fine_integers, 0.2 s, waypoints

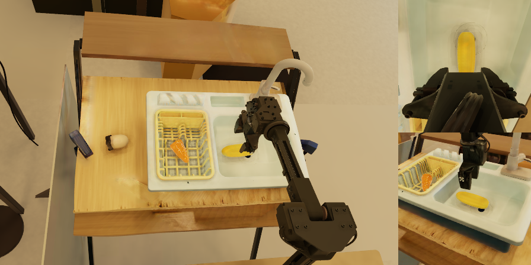R 343 -5 79, 1 -1 -100, -99 -15 -1, 45. Camera -8 249 770, 46 -19 -87, -6 -98 18
34264,-467,7889,-23791,20447,-235,4546

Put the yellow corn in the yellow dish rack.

34151,-884,7109,-23867,20452,-63,4616
